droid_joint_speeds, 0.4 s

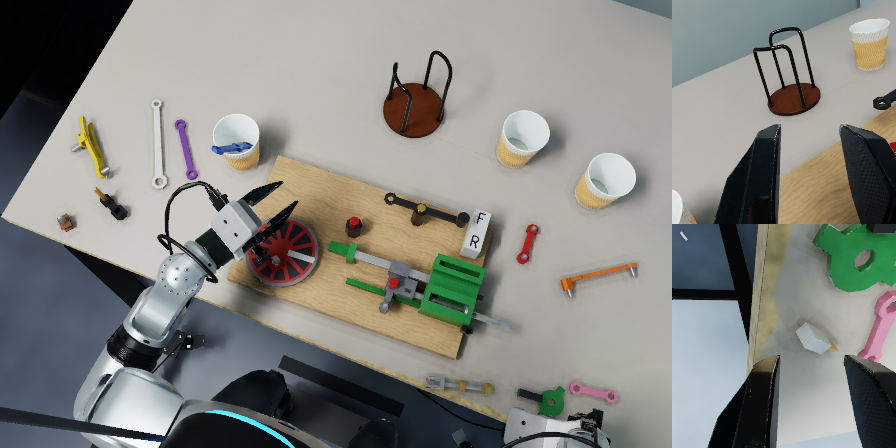R joints 2 -109 31 -16 -3 11 31, 213 -343 47, 30 -20 -93, 94 24 25, 29. L joints 1 28 4 -36 -12 23 -18, 314 147 159, 92 -38 -9, -39 -88 -25, 28. Camera 61 -52 944, 30 14 -94, 43 -90 0

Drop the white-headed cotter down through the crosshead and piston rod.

[0.02, -0.12, 0.23, -0.26, 1.39, 0.40, -1.20, 0.64, 0.00, 0.00, 0.00, 0.00, 0.00, 0.00, 0.00, 0.63]
